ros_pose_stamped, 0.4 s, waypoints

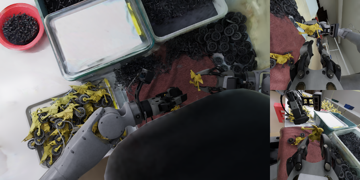R 256 -225 160, 44 89 -14, 88 -39 27, 38. L 225 -148 186, -3 -99 -11, -38 -9 92, 17. Camera 194 29 944, 14 -6 -99, -37 -93 0
right_pose: {position: {x: 0.2563, y: -0.2248, z: 0.1605}, orientation: {x: -0.578, y: -0.484, z: -0.601, w: 0.267}}
right_gripper: {position: 0.0383}
left_pose: {position: {x: 0.2250, y: -0.1479, z: 0.1863}, orientation: {x: 0.729, y: -0.155, z: 0.117, w: 0.657}}
left_gripper: {position: 0.0171}

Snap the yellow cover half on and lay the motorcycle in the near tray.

right_pose: {position: {x: 0.2585, y: -0.2192, z: 0.1625}, orientation: {x: -0.563, y: -0.474, z: -0.618, w: 0.278}}
right_gripper: {position: 0.0322}
left_pose: {position: {x: 0.2239, y: -0.1561, z: 0.1923}, orientation: {x: 0.704, y: -0.151, z: 0.123, w: 0.683}}
left_gripper: {position: 0.0181}
